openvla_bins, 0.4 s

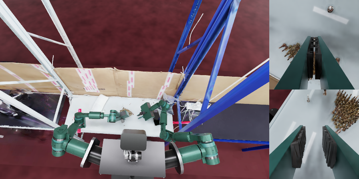R 43 269 1460, -63 51 58, -30 -85 43, 23. L -105 293 1477, 24 38 89, -92 37 9, 3. Camera 1517, 1 -46 -89

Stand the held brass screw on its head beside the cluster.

128 128 128 128 128 128 75 119 138 152 113 88 148 4
